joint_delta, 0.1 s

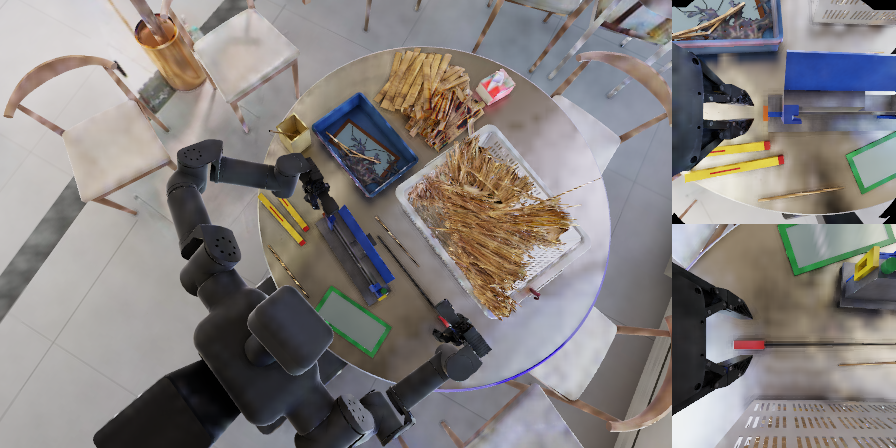R joints -13 -20 -2 -85 62 -1 95, 440 -322 48, 1 13 -99, 100 -3 0, 71. L joints -36 68 -61 -114 -7 33 -65, 359 293 90, -2 -17 -99, -100 10 0, 25. Camera 182 -24 1450, 13 16 -98, 78 -62 0

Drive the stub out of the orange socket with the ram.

R484474544529470524471467 L500500500500500500500501
